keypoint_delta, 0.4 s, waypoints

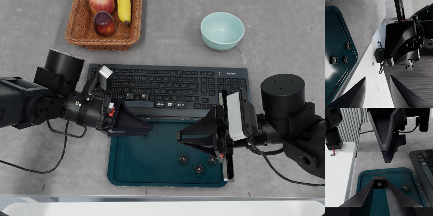R 43 486 206, -94 33 4, 6 6 100, 15. L -33 486 223, 94 27 -20, 22 -95 -24, 27. Camera 623, 0 87 48, 100 0 0

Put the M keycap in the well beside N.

R497505503491461504488459490 L507499478507461528515473518
